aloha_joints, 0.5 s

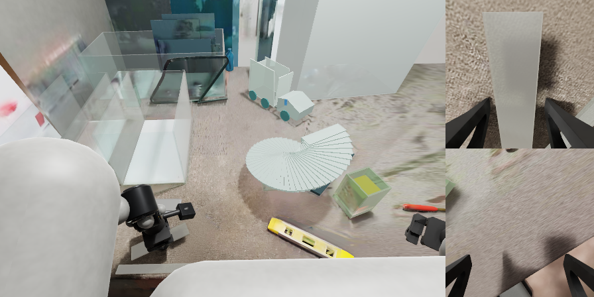R joints 37 16 57 -141 58 89 20, 270 -439 98, 35 -23 -91, -54 -84 0, 89. L joints -17 68 -56 -124 4 60 -30, 327 246 15, -1 0 -100, -91 -42 1, 53. Torso joints 703. Base. Camera 65 58 650, 70 1 -71, -1 -100 -2
[-0.294, 1.180, -0.970, -2.161, 0.064, 1.055, -0.519, 0.59, 0.643, 0.271, 1.000, -2.459, 1.010, 1.562, 0.340, 0.99, 0.703, 0.000, 0.000, 0.000]

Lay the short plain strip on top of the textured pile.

[-0.290, 1.171, -0.970, -2.152, 0.059, 1.053, -0.519, 0.61, 0.643, 0.271, 1.000, -2.459, 1.010, 1.562, 0.340, 0.99, 0.703, 0.000, 0.000, 0.001]
